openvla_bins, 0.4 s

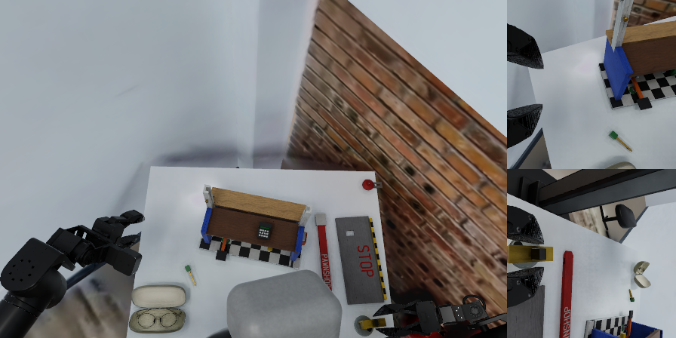R 364 447 1098, -87 27 40, -10 -91 40, 31. L -318 162 1042, 28 -1 96, -37 92 11, 47. Camera 1248, 2 -41 -91

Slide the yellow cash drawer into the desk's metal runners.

128 128 128 128 128 128 0 128 128 128 128 128 128 132
